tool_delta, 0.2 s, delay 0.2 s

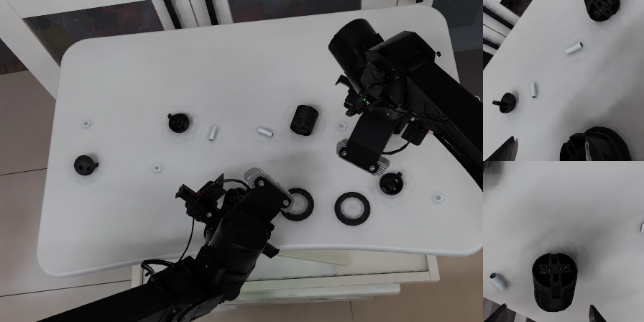R 133 787 418, 20 94 27, -80 0 60, 55. L -118 778 305, 3 50 87, 67 63 -39, 50. Camera 849, -12 90 41, 99 13 0

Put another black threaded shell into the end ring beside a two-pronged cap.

R500500500500500500501 L506493502493495537501
